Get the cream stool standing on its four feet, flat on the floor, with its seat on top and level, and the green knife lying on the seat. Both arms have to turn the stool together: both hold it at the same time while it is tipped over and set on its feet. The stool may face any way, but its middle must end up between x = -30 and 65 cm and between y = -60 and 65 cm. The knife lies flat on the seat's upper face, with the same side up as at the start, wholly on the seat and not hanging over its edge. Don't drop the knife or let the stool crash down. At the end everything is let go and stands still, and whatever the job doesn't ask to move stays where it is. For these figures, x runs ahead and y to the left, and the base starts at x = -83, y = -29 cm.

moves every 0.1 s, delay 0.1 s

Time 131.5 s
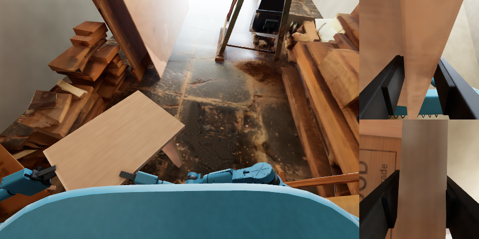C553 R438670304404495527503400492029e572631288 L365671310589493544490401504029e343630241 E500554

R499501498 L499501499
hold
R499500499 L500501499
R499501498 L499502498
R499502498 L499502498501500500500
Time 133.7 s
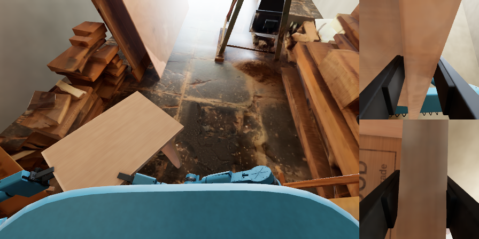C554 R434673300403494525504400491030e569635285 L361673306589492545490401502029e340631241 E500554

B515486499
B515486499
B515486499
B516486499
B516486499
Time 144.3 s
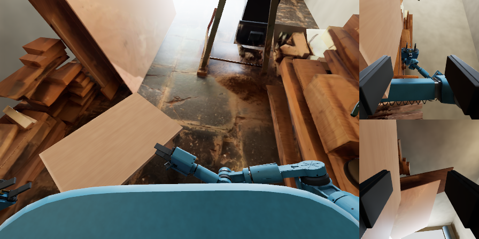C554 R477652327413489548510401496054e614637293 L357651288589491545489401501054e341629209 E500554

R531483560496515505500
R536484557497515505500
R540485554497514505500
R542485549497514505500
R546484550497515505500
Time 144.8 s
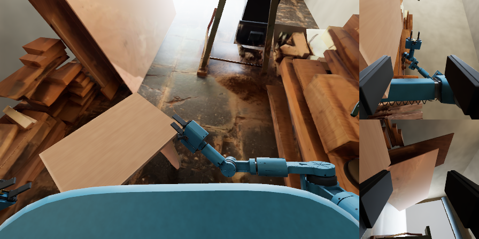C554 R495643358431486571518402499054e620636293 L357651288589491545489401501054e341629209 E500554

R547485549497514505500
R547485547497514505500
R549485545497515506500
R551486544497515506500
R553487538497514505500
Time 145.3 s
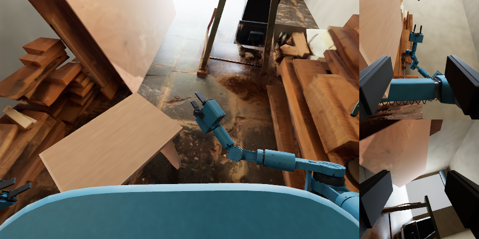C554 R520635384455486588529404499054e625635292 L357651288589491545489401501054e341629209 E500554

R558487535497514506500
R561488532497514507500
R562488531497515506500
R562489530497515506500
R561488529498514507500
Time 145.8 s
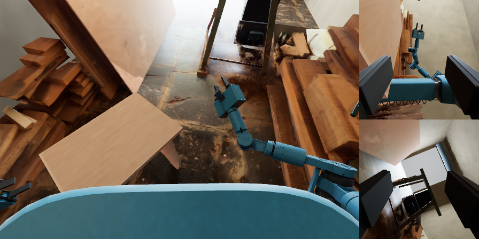C554 R552629403482488598539408496054e631633292 L357651288589491545489401501054e341629209 E500554

R563489525497514507500
R565491522497515507500
R567492516497515508500
R568493512497515508500e515491501
R568493510497514508500e516490501
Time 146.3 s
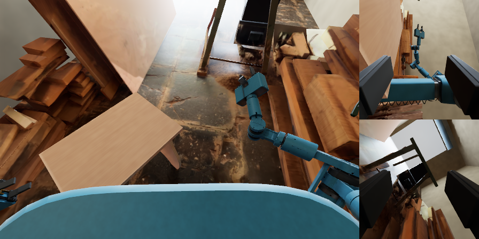C554 R587624416511494599549414489054e636630292 L357651288589491545489401501054e341629209 E500554

R569493510497514508500
R569495507497515509500
R569495504497515509500
R569497498497515510500
R567500493497514511500
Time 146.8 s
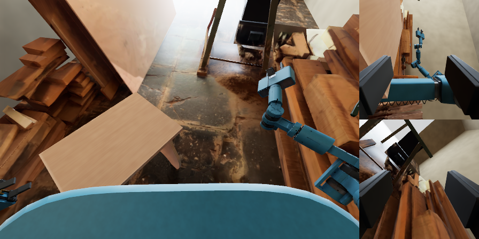C554 R624622420538504592559422479054e643626292 L357651288589491545489401501054e341629209 E500554

R566500491497514510500
R569501489497515511500
R568502486497515512500e518488497
R566503483497515513500e519487497
R565504478497515514500
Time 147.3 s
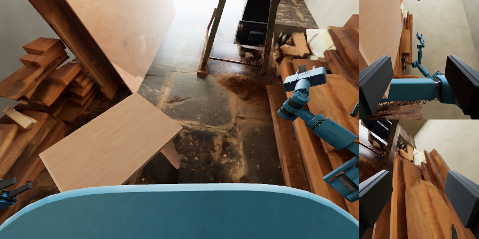C554 R660623415559521578567434466054e651622290 L357651288589491545489401501054e341629209 E500554

R564507473497515515500
R562509470498515517500
R560510468498515518500
R556512463497515520500
R553514459498515523500
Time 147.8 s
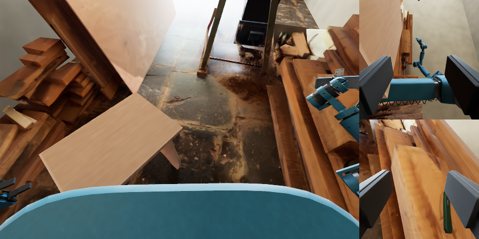C554 R694629400568546557573455449054e660617286 L357651288589491545489401501054e341629209 E500554

R545513457499514525500
R541513454499513527500e524485483
R529509461501511525500e522486483
R520506466502509522500
R513504476502506517500
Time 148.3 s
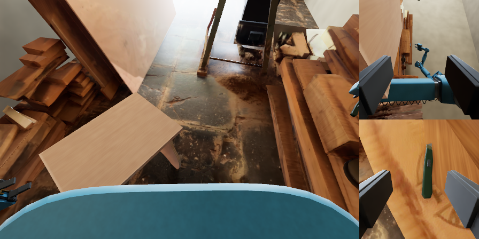C554 R714636378550576541573489433054e670611279 L357651288589491545489401501054e341629209 E500554

R508503484501503512500
R504501492500502506500
R502499497
hold
hold
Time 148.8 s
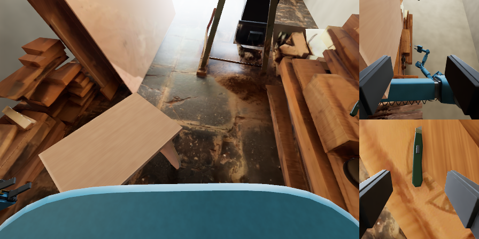C554 R718637372540583540570500429054e673609277 L357651288589491545489401501054e341629209 E500554

hold
R502505503500500500493
R504509505500500500493
R508517509
R511523512500501499500
R511526513500502500500
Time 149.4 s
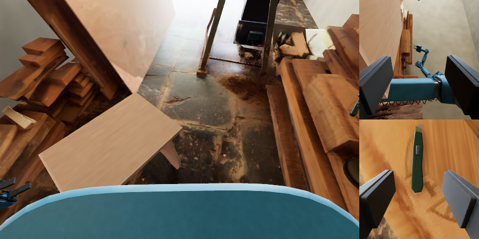C554 R720642375541582539570500428048e672610278 L357651288589491545489401501054e341629209 E500554

R511527514
R511524513500501500500
R511523511
R509518508
R506514506
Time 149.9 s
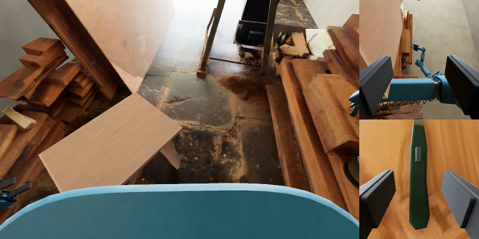C554 R727655381541582539568500427048e668611284 L357651288589491545489401501054e341629209 E500554

R505510505
R504509504
R502505502
R500500500 B500500500
R500500500
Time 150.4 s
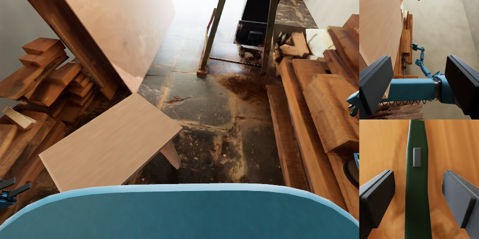C554 R729659383542582539568500427048e666610286 L357651288589491545489401501054e341629209 E500554

R502502500
hold
hold
hold
R500499500500500500460
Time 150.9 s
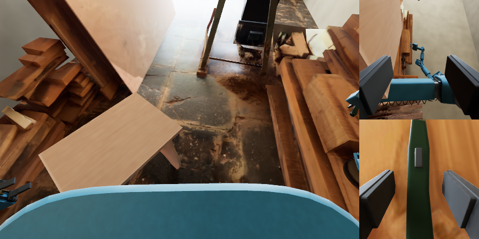C554 R729659383541582539568500427048e666610286 L357651288589491545489401501054e341629209 E500554

R500498500500500500460
R500499500500500500465
R500500500500500500480
R500500500500500500480
R500500500500500500480
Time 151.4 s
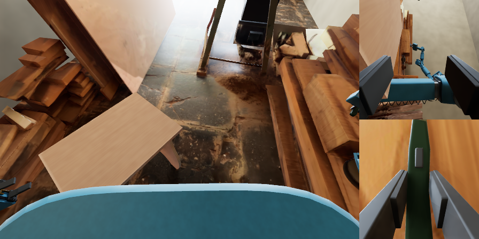C554 R729659383541582539568500427021e666610286 L357651288589491545489401501054e341629209 E500554

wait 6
R500491500
R500482500
R497470501
R494462502500499500490
R471471510501494500490
R448482517501489500490
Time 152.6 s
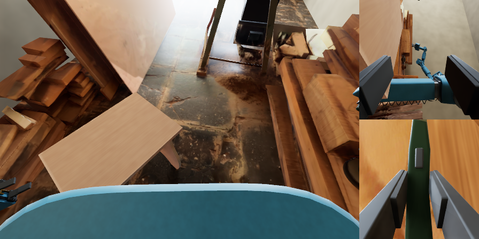C554 R725646384541582540570500428021e667607287 L357651288589491545489401501054e341629209 E500554

R435493519500486500490
R430496521500486500490
R428498520500486500490
R428499519500486500490e489507506
R426500517500487500490e488506508
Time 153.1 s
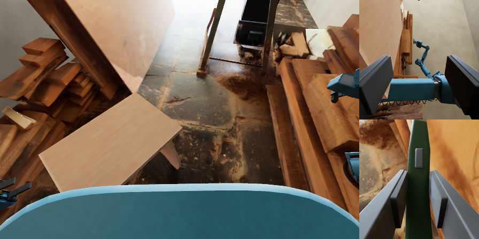C554 R690642394529582549585500448021e662612289 L357651288589491545489401501054e341629209 E500554

R427499516500487500490
R428500515500487500490
R426500515500487500490
R425501513500487500490
R426501510500488500490
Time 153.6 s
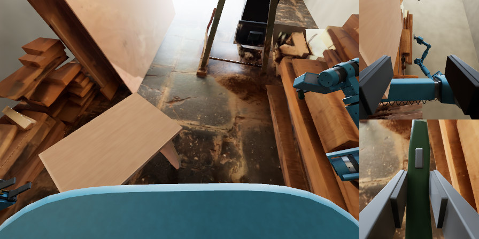C554 R650642401517582554595500470021e652616296 L357651288589491545489401501054e341629209 E500554

R426501507500488500490
R424501506500488500490
R424502505500488500490
R424502504500488500490
R424502500500488500490
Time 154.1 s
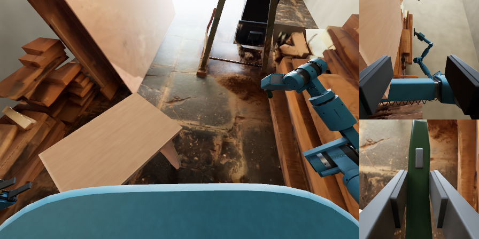C554 R610643404505582556600500492021e637619304 L357651288589491545489401501054e341629209 E500554

R426502497500488501490e472502512
R424503493500488501490e471502511
R425503491500488500490
R425503490500488500490
R425503490500488500490
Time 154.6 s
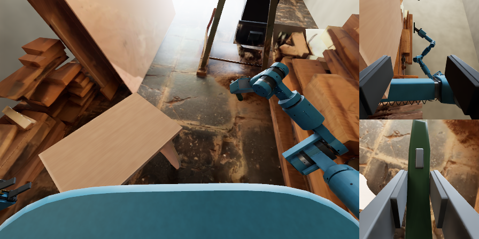C554 R570645400492583556599500514021e620620310 L357651288589491545489401501054e341629209 E500554

R425504486500488500490
R425504483500488500490
R426504480500488500490
R427504479500487500490
R428504477500487500490
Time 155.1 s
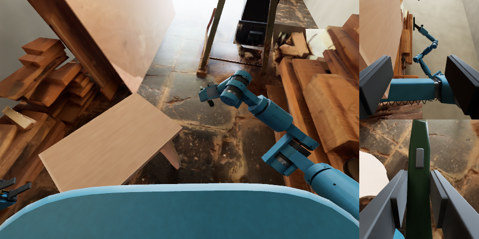C554 R531647391480583552593500536021e600621313 L357651288589491545489401501054e341629209 E500554

R428504476500487500490
R428506474500487500490
R429506472500487500490
R430506470500486500490
R432506470500486500490e469487500
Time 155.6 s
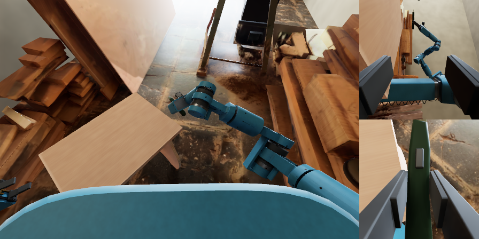C554 R497650378469583547583500555021e581619312 L357651288589491545489401501054e341629209 E500554

R443512475500488500490e476488501
R454518480501490500490
R474526488500495500490
R491531495
R499527499e506502500
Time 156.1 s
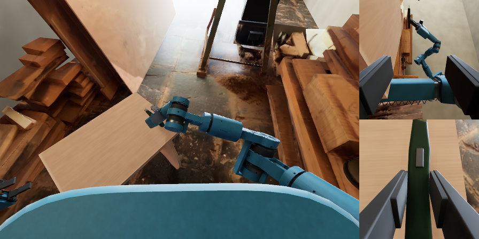C554 R470657366460582540571500571021e568616309 L357651288589491545489401501054e341629209 E500554

R500520499e507498504
R502509502
R501502500
hold
hold
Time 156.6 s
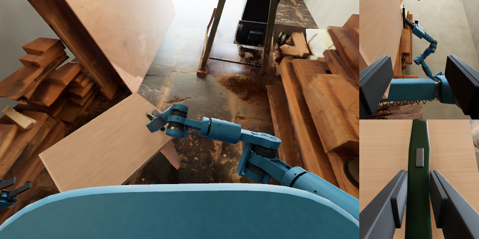C554 R470666366460582540571500571021e569617309 L357651288589491545489401501054e341629209 E500554

hold
R500501500
R500502500
R500502500
R500502500
R500503500e504496505
R500503500e504495505
R501502502
R500502500
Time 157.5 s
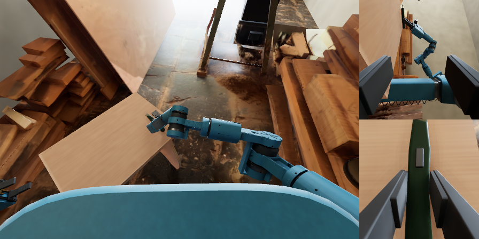C554 R470667366460583540571500571021e570616310 L357651288589491545489401501054e341629209 E500554

R500503500
R500503500
R501502500
R500502500
R500503500e503496504
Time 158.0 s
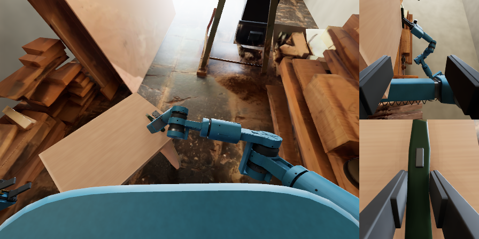C554 R470668366460582540571500571021e570617310 L357651288589491545489401501054e341629209 E500554

R500503500e503496504
R501502502
R500502500
R500502500
R500503500
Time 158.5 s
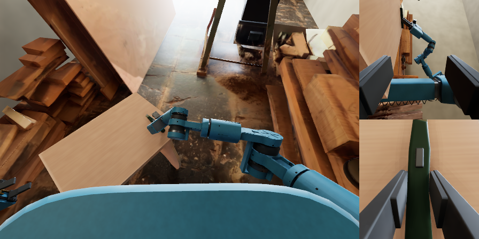C554 R470670366460582540571500571021e571616311 L357651288589491545489401501054e341629209 E500554

R500503500
R500503500
R500502500
R500502500
R500503500
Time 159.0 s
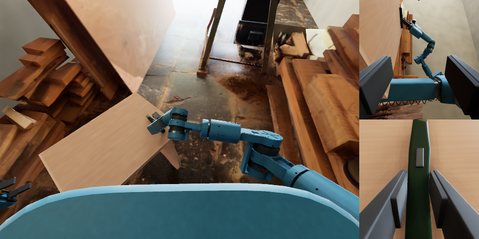C554 R470671366460582540571500571021e571616311 L357651288589491545489401501054e341629209 E500554

R500503500
R500503500e502497503
R500500500
R500500500
hold
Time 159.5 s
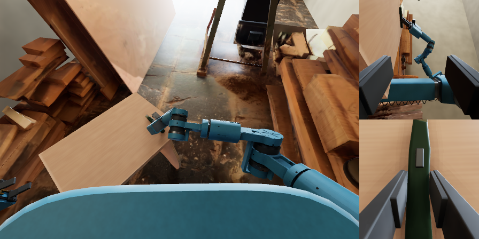C554 R469671366459582540570500571021e571615311 L357651288589491545489401501054e341629209 E500554

R500500500
R501499500
hold
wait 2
R500500500500500500527
R500500500500500500527
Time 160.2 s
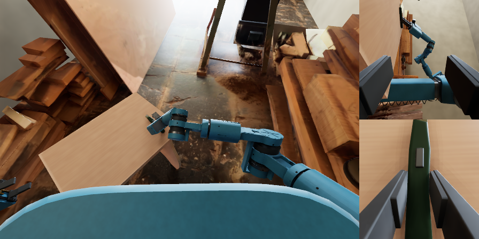C554 R469671366459582540570500571024e571615311 L357651288589491545489401501054e341629209 E500554

R500500500500500500520
hold
hold
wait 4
R500494500
R500489500
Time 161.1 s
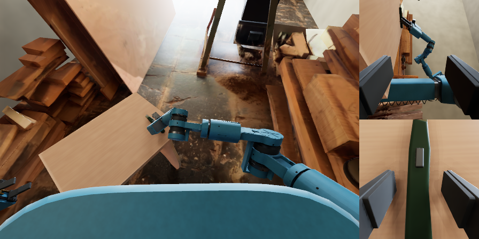C554 R469671366460582540570500571047e571615312 L357651288589491545489401501054e341629209 E500554

R501479498
R502470497
R507461492
R513455487
R514456487
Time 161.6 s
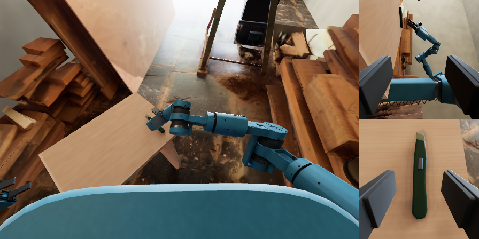C554 R472656362460583540571500571047e573611315 L357651288589491545489401501054e341629209 E500554

R513458488
R509470492e502498502
R505481495e499503498
R501492496
R500498499
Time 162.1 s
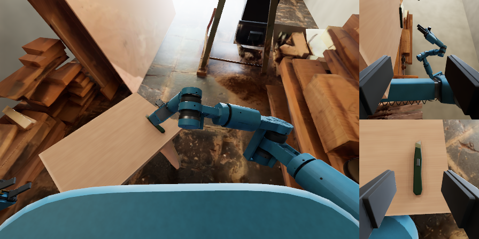C554 R478641358460582540571500570047e576608318 L357651288589491545489401501054e341629209 E500554

hold
hold
hold
hold
hold
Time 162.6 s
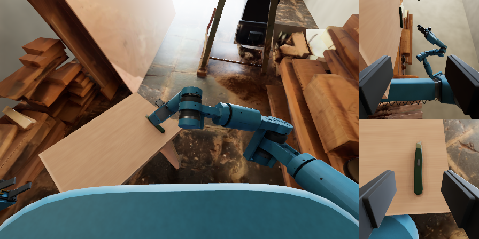C554 R478640358460582540571500571047e576608318 L357651288589491545489401501054e341629209 E500554

hold
hold
hold
hold
hold
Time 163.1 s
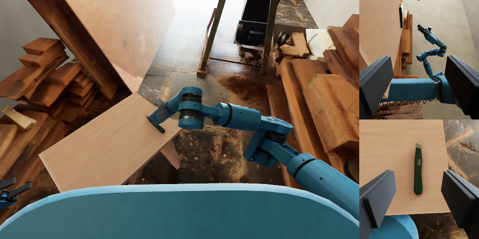C554 R478640358460582540571500571047e576608318 L357651288589491545489401501054e341629209 E500554

hold
hold
hold
hold
hold
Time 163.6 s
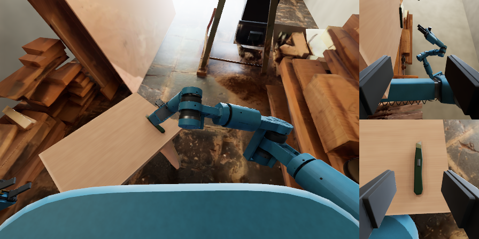C554 R478640358460582540571500571047e576608318 L357651288589491545489401501054e341629209 E500554

done
